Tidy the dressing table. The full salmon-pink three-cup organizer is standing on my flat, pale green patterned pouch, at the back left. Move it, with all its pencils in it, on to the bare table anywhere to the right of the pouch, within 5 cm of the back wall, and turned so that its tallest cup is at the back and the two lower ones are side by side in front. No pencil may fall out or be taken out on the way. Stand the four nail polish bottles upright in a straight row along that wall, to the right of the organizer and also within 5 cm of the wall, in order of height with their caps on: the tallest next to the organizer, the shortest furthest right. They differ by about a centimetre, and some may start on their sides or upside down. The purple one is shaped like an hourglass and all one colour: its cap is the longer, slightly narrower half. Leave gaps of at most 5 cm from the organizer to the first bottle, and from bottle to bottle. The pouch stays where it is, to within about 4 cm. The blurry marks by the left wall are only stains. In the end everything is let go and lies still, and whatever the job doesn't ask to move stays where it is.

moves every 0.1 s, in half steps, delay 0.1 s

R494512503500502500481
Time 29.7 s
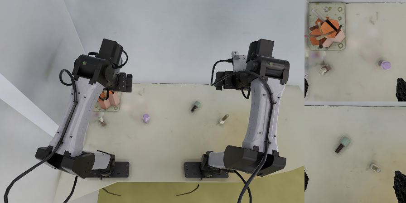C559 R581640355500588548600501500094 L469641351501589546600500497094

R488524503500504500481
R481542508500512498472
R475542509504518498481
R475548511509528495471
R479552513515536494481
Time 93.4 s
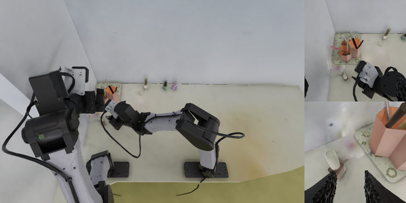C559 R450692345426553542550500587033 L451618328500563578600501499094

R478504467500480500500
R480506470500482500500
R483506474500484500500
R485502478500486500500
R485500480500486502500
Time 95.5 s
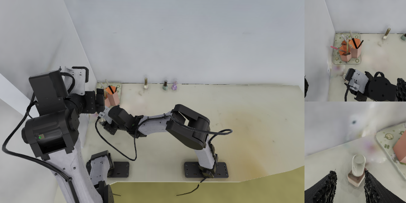C559 R442698340423554534540501591033 L451618328500563578600501499094

R489514522500514502500
R494514519500512500500
R496514517500512500500
R494512519500512500500
R494514519500510500500
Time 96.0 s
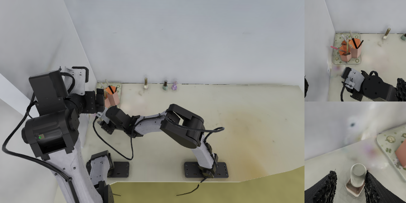C559 R439701341423553535542500591033 L451618328500563578600501499094

R494516519500510500500
R500512516500510500500
R504508514500510500500
R506504513500510500500
R506504513500510500500
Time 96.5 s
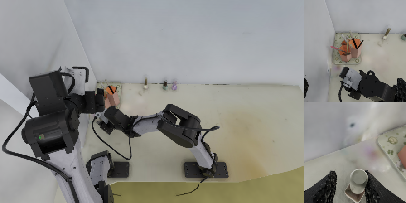C559 R437702342423553535542500591033 L451618328500563578600501499094

R506504513500510500500
R506504513498510498500
R505504511498510498500
R505504507498508498500
R507508505
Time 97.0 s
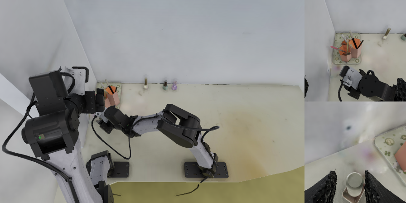C559 R437701344424552538546501589033 L451618328500563578600501499094

R506510501
R504508499
R504508498
R504506498
R504506498
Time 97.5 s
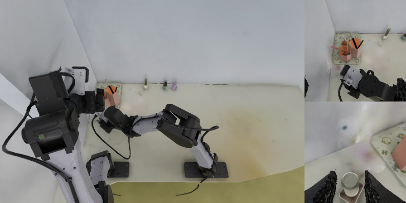C559 R438702344424553539546501589033 L451618328500563578600501499094

R502504498
R502504498
hold
hold
hold
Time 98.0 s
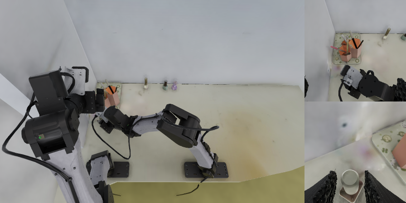C559 R438702344425553539546501589033 L451618328500563578600501499094

R500500500500498500467
R500500498500498500467
R500500498500498500486
R500500498500498500486
R500500498500498500486
R502486500
R502472500
R519466508500504502490
R536458516502508504490
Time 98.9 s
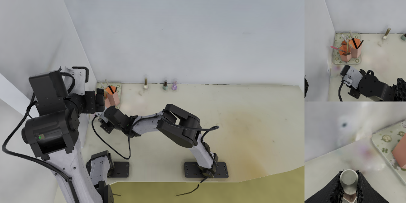C559 R438702344425554539547501589015 L451618328500563578600501499094

R560452527503514506490
R581446538505520507490
R568446542505518509490
R569442550505522511490
R569442552506522513490
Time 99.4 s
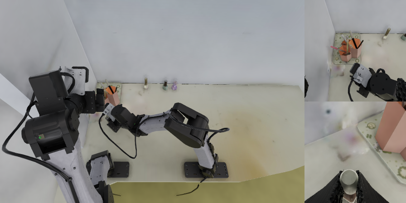C559 R450701347429556543552500585015 L451618328500563578600501499094

R579444554508524513490
R584440562508526513490
R583438564510528515490
R583438564510528515490
R585444564510528515490
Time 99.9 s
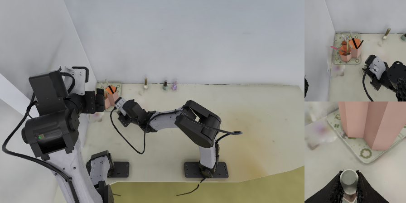C559 R465700355435557551562500578015 L451618328500563578600501499094

R585448564508526513490
R585450564508526513490
R583452564508526513490
R582456562507526511490
R580458562507526511490
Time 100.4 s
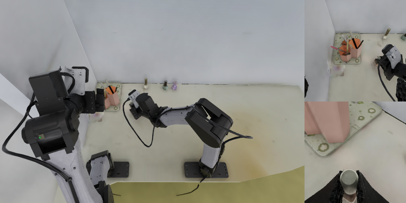C559 R482698368445557561574501567015 L451618328500563578600501499094

R579460565507526509490
R577462565507526509490
R577464565507524507490
R575468567507526507490
R572470572507526505490
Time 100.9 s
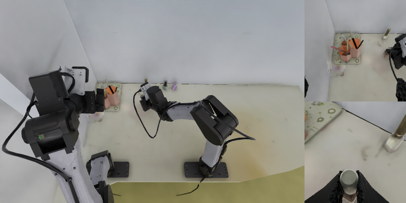C559 R495698379454557568583501556015 L451618328500563578600501499094

R568472574507526505490
R559474583507528505490
R552482592506532503490
R548490589504532503490
R539492566504526501490
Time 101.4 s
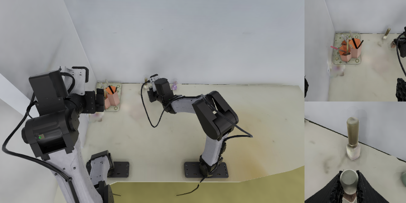C559 R505697393464556575590501543015 L451618328500563578600501499094

R534494558504524501490
R525494555506522501490
R523494558506522503490
R525492551506522503490
R524488545506520503490
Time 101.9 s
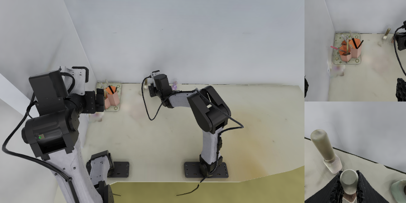C559 R508701401472556578594500533015 L451618328500563578600501499094

R521484538508518503490
R520488530506514503490
R519494524506512503490
R517496522506510503490
R515496522508510503490
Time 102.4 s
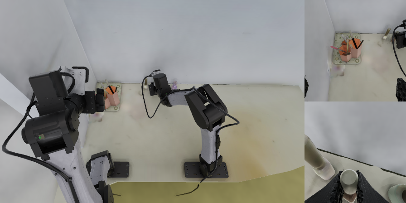C559 R508702403475556579595500531015 L451618328500563578600501499094

R515496522508510503490
R515496520506510503490
R514496516504508503490
R516496514504508501490
R516496514504508501490
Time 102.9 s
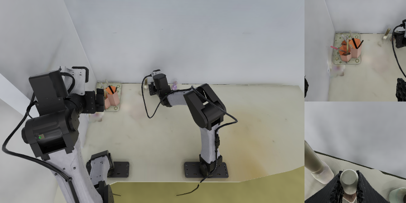C559 R508702404475554580595500530015 L451618328500563578600501499094

R516496514504508501490
R516496514502508502490
R516496512502506502490
R513496508
R507496505
R500496502
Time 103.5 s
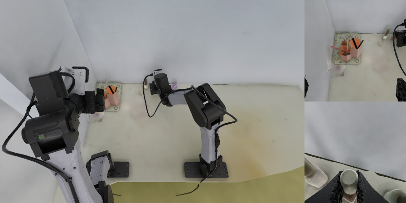C559 R510702406477554581596500527015 L451618328500563578600501499094

R498496500
R498496500
R498496500
R498496500
R498496500
R498496500
hold
R498496500
R498496500
R498496500
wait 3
R498496500
hold
R498498500502500500519
R498498500502500500519
R498498500500500500516
hold
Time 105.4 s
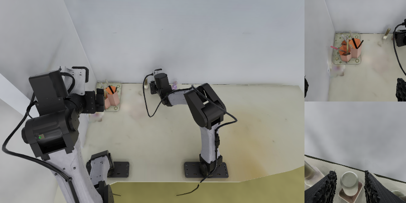C559 R510702406477553582596501527033 L451618328500563578600501499094

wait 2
R502492488
R505482477
R509468463
R518454447
R513454440498490498500
R500462439496476499500
R480478436494462497500
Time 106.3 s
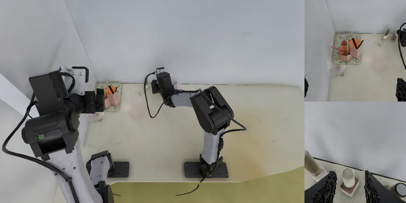C559 R512692402476550583596501528033 L451618328500563578600501499094

R465490432489448495500
R445494428489440493500
R432494426489436493500
R420496425489436493500
R410492427489436495500
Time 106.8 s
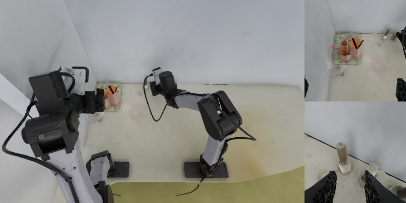C559 R504690394456554572585500552033 L451618328500563578600501499094

R420484438492446497500
R412476443496448499513
R410482443494448499513
R417488446494452497507
R410498445492450497517
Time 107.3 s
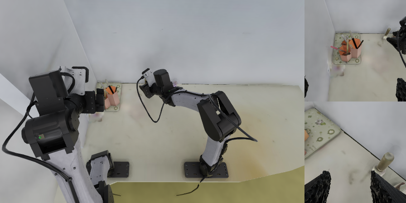C559 R489684387438554558568500573046 L451618328500563578600501499094

R410514443489448493517
R420524444487452494509
R420522444489450493517
R427518447491452493517
R429514451491452495509
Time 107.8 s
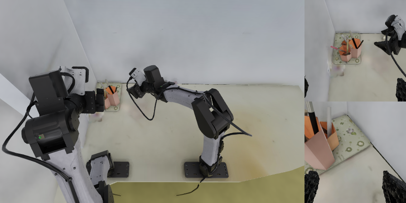C559 R473682383427555540548499588079 L451618328500563578600501499094

R437516451491454495505
R448518454491456495505
R458522457491460495500
R464522456491464495500
R470522457491468495500
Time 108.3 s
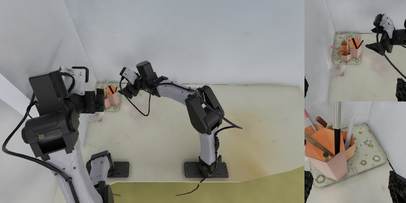C559 R465682381422556528532498595083 L451618328500563578600501499094

R471522459492470497500
R471524463492472497500
R471526463492472497500
R473526465492472497500
R479522464490476497500
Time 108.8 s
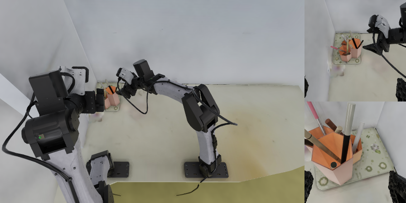C559 R462682381420556522524496597083 L451618328500563578600501499094

R485520464490480497500
R490520465490484497500
R492520467490486497500
R490518467490486499500
R490518467490486499500
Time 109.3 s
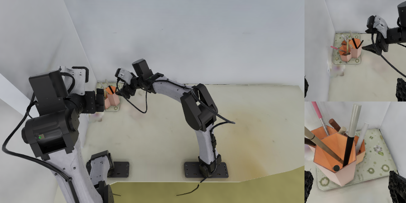C559 R461683380420557519521497598083 L451618328500563578600501499094

R491516473492488499500
R496514480494492499500
R499506490
hold
hold
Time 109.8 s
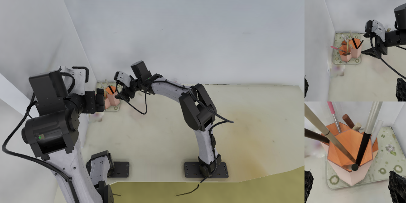C559 R460685376419558512515501599083 L451618328500563578600501499094

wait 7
R486514504
R474526505
R472528506
R469530510
R471520514
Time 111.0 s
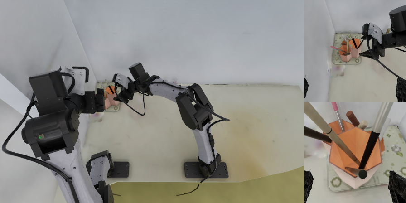C559 R457690374420559509513502599083 L451618328500563578600501499094

R472512520504504503500
R476510519504504503500
R482508518504506501500
R484510516504506501500
R484510516504506501500
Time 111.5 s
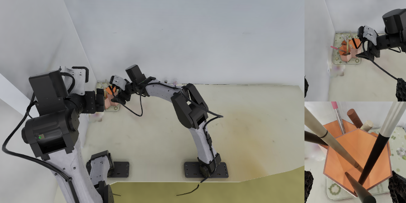C559 R453692375419558508512502599083 L451618328500563578600501499094

R482512516504508501500
R482514518504508501500
R486510518504508501500
R490504519504508501500
R494500519504508501500
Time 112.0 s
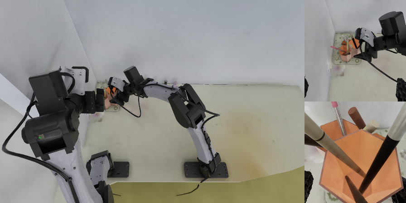C559 R451695375419558508511502599083 L451618328500563578600501499094

R496498519504508501500
R496500517502508502500
R496500517502508502500
R496500515502506502500
R497502510
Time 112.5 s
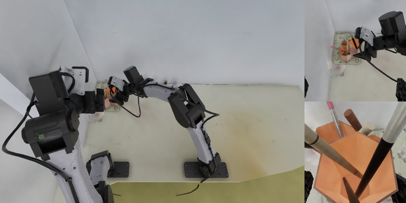C559 R451694376419558511514501599083 L451618328500563578600501499094

R499500506
hold
hold
hold
hold
R502500500500500500460
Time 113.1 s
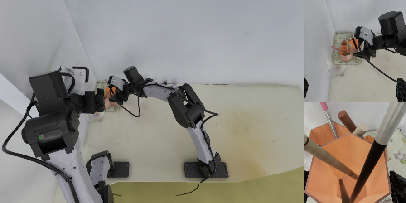C559 R451694377419557512515500599074 L451618328500563578600501499094

R502500500500500498460
R502500500500500498460
R502500500500500500460
R502500498500500500460
R502500498500500498460
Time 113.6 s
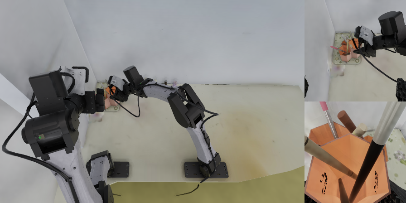C559 R451694377419557512515500599054 L451618328500563578600501499094

R498490500500498502490
R494480501502498504490
R498462498502496504490
R501446496502494504490
R522442481501482504490
R540440467501470506490
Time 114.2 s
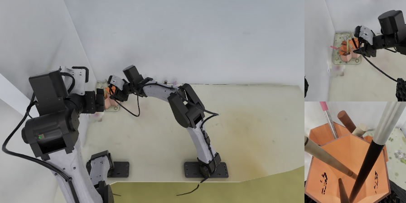C559 R451694377420559511514501599054 L451618328500563578600501499094

R559440444501460508490
R578440432497454508490
R574442430497456510490
R571444420498454514490
R572448412498452514490
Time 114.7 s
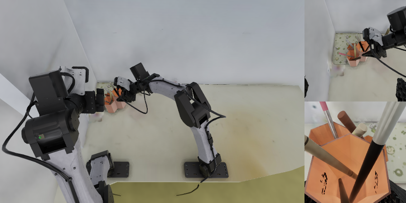C559 R461692371420560495496503600054 L451618328500563578600501499094

R567452411498454514490
R569452409498454516490
R572454402496452519490
R567458407494456519490
R565464405490456517490
